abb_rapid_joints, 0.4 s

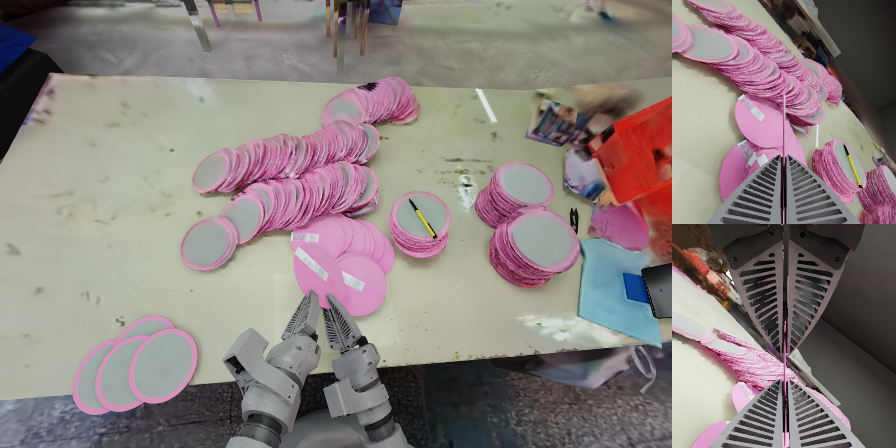R joints -38 -38 -58 -98 -5 -8 -40, 635 -51 157, 97 25 5, 15 -71 68, 3. L joints 47 -10 9 -117 -66 48 52, 640 -12 195, 79 -33 -52, 16 -71 68, 2. Base. Camera 521 -37 777, 44 -8 -89, -14 -99 2
T_ROB_R: MoveAbsJ [-38.2,-37.8,-57.8,-97.6,-4.6,-8.3,-40.5], vmax, fine, tool0;
T_ROB_R: g_MoveTo 2.5;
T_ROB_L: MoveAbsJ [46.6,-10.5,9.2,-117.2,-65.9,47.5,52.0], vmax, fine, tool0;
T_ROB_L: g_MoveTo 2.1;
Set_base [0.0,0.0,0.0];

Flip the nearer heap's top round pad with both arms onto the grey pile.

T_ROB_R: g_MoveTo 17.5;
T_ROB_L: MoveAbsJ [46.6,-10.4,9.2,-117.2,-65.9,47.4,51.9], vmax, fine, tool0;
T_ROB_L: g_MoveTo 0.0;
Set_base [-0.1,0.0,0.0];
